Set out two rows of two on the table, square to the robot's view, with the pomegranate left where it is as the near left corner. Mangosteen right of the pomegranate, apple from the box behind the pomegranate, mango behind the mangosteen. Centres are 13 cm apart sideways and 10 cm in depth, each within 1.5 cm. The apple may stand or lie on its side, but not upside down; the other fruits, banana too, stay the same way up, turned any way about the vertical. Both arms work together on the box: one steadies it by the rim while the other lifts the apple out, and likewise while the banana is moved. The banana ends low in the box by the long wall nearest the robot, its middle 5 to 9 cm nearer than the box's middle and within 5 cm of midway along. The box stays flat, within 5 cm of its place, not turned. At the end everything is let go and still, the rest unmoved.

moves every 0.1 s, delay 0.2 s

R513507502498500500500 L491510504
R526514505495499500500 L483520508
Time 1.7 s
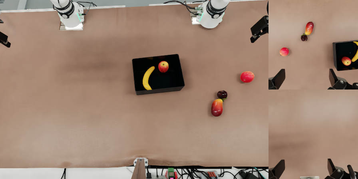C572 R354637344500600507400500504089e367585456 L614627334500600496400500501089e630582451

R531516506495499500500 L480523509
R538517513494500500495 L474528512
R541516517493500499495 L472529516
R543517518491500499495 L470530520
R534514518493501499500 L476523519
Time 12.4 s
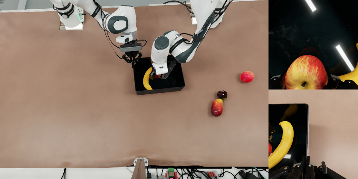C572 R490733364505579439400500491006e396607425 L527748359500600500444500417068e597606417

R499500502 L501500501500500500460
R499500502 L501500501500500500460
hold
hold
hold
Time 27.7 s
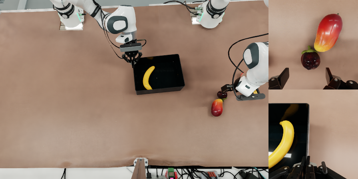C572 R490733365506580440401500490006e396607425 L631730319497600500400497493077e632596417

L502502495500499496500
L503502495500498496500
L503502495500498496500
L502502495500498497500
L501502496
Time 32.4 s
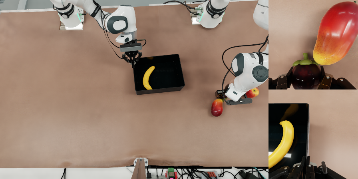C572 R490733365506580440400500490006e396607425 L631750319500600500400500492056e632604407

L509481531
L511482537
L512484541
L512485541
L512485541
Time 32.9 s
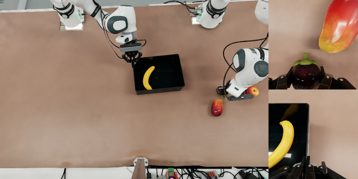C572 R490733365506580440400500490006e396607425 L634749327500600501400500491056e633601411

L512486540
L512486539
L509486529
L508486525
L507486522
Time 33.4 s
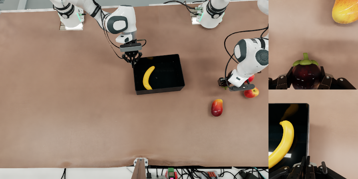C572 R490733365506580440400500490006e396607425 L638749341500600501400500491056e634596417

L507487520
L506487518
L506490514
L505492511
L504494508
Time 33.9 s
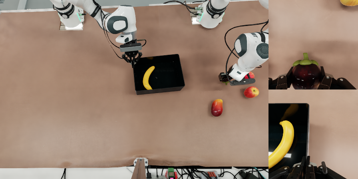C572 R490733365506580440400500490006e396607425 L640749347499600501400500491056e635594421

L504496507
L504496506
L504496505
L503495503
L503494501
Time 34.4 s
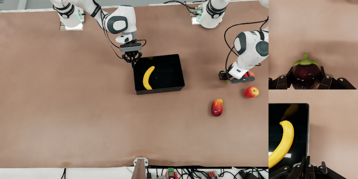C572 R490733365506580440400500490006e396607425 L641750350499600501400500491056e635593421

L503493501
L503493501
L503493501
L503493501
L502493501
L501494501
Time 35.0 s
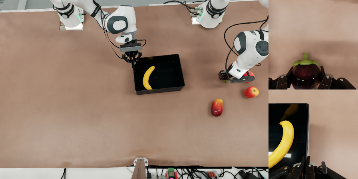C572 R490733365506580440400500490006e396607425 L641750350499600501400499491056e635593422

L499494501
L498496501
L498497501
L498499501
L498500501
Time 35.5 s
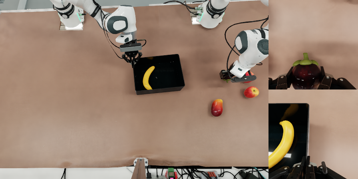C572 R490733365506580440400500490006e396607425 L642749350499600500400499492056e635592423

L498501501
hold
hold
hold
hold
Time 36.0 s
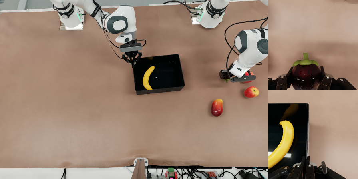C572 R490733365506580440400500490006e396607425 L641749351499600500400499492056e635592423

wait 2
L500503498
L500506498
L500507498
L500508498
L500508498
L500508498
L500508498500500499514
L500508498500500499507
L500508498500500499507
L501506497
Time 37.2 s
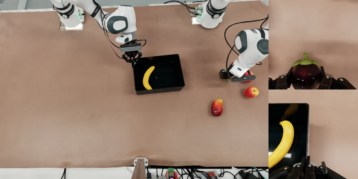C572 R490733365506580440400500490006e396607425 L641749351499600501400499492060e635592423

L501504495
L502502495
L501501496
L501500497
hold
